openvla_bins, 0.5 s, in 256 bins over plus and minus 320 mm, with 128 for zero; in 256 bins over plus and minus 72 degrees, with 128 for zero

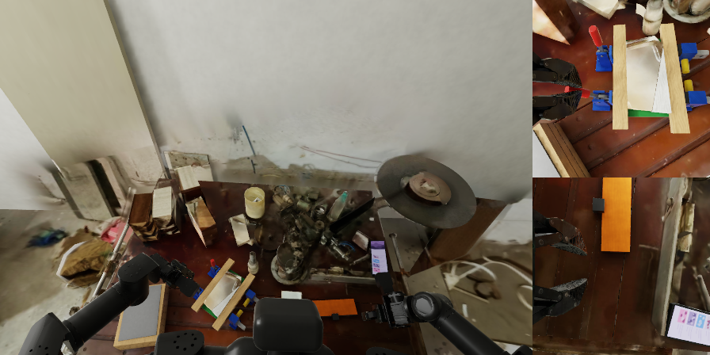R 414 544 1071, -3 52 86, 100 -4 6, 39. L -308 413 1100, 14 49 86, -55 76 -34, 6. Camera 1226, 1 -68 -74

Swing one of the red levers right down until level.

128 128 128 128 128 128 108 119 132 142 128 128 128 15
